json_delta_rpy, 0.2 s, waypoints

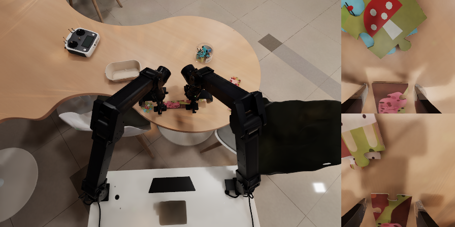R 399 -103 13, 1 12 -99, -100 0 -1, 60. L 397 30 13, -1 -12 -99, 100 -1 0, 58. Camera 11 -4 805, 39 -1 -92, -4 -100 -1

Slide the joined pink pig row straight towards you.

{"right": {"position": {"x": -0.1, "y": 0.2, "z": -1.2}, "grip": 0.46}, "left": {"position": {"x": 0.1, "y": -0.1, "z": -1.2}, "grip": 0.44}}
